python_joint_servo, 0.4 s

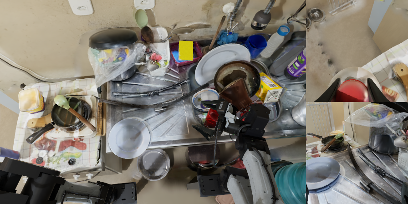R joints -19 53 21 1 -77 -29, 236 -136 191, 49 87 -11, 87 -49 -2, 97. L joints 69 107 86 -26 8 7, 201 699 161, 36 58 -73, 86 -52 1, 27. Camera 3 46 884, 40 -2 -92, -9 -100 -1
right.servo_j([-0.327, 0.920, 0.359, 0.023, -1.351, -0.503])
right.gripper.move(0.097)
left.servo_j([1.206, 1.861, 1.494, -0.461, 0.132, 0.122])
left.gripper.move(0.027)

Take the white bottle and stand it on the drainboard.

right.gripper.move(0.098)
left.servo_j([1.194, 1.791, 1.766, -0.716, 0.143, 0.121])
left.gripper.move(0.000)
